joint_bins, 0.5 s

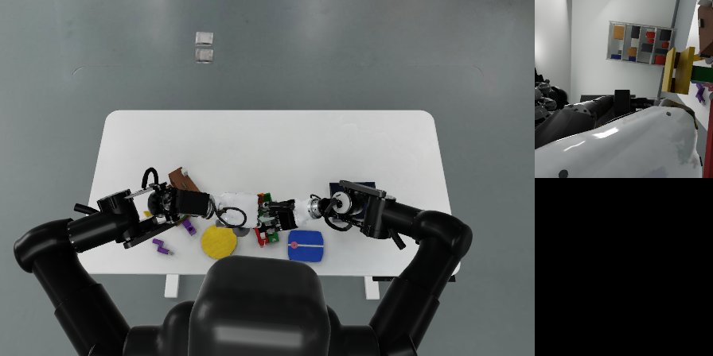R joints 83 -34 -19 90 53 3 -26, 356 10 224, 16 98 10, 12 8 -99, 15, tips -19 118 200, -20 161 220, -32 110 174, -53 115 167, -72 125 156. L joints -81 38 -16 -107 118 -28 -28, 293 37 276, -13 6 -99, 1 -100 -6, 30, tips 30 111 190, 33 178 200, 39 126 149, 60 131 142, 82 135 135. Camera 15 -40 1221, 40 1 -92, -2 -100 -2

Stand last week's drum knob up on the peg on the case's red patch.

128 128 128 128 128 128 128 0 128 128 128 128 128 128 128 128 128 128 128 128 128 128 128 124 129 141 128 125 139 136 81 128 128 128 128 128 128 128 128 128 128 128 128 128 128 128
